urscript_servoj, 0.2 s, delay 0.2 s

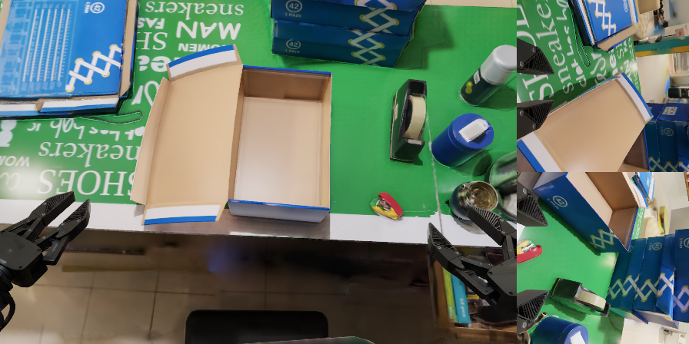R joints 51 -14 -46 -153 -27 39 40, 303 -323 184, 79 34 -51, 40 -92 0, 74. L joints 35 2 40 -144 2 36 -57, 325 338 139, 80 -34 -49, -40 -92 -1, 31. Camera 161 -2 797, 34 1 -94, 3 -100 0
servoj([0.8860, -0.2361, -0.7989, -2.6658, -0.4630, 0.6789, 0.6946]) # right
rq_move(72) # right
servoj([0.6109, 0.0304, 0.7032, -2.5124, 0.0330, 0.6348, -1.0033]) # left
rq_move(179) # left

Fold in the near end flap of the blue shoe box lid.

servoj([0.9228, -0.2881, -0.7434, -2.6940, -0.5178, 0.6622, 0.5687]) # right
rq_move(75) # right
servoj([0.7267, 0.0400, 0.6541, -2.5233, 0.1100, 0.5526, -0.8968]) # left
rq_move(184) # left
